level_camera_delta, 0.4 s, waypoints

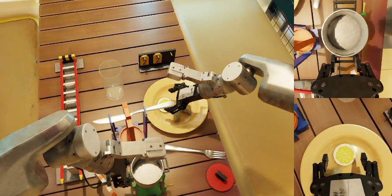R 81 745 419, -66 73 17, 23 -3 97, 67. L -51 657 160, 32 95 7, 18 1 -98, 39. Camera 809, 0 87 50, 100 0 0

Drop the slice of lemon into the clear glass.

R487536507496504499501 L498524500498500500487
